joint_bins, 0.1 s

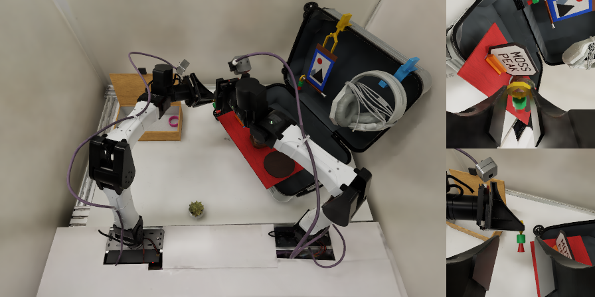R joints 44 87 90 -15 21 10, 375 -15 381, 91 37 -19, 36 -93 -10, 48. L joints -17 108 93 -8 43 -51, 448 27 275, 45 -84 -30, -21 -42 88, 28. Camera -180 5 950, 52 -2 -86, -2 -100 2

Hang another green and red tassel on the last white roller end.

129 128 127 127 128 127 144 129 128 129 131 129 127 0
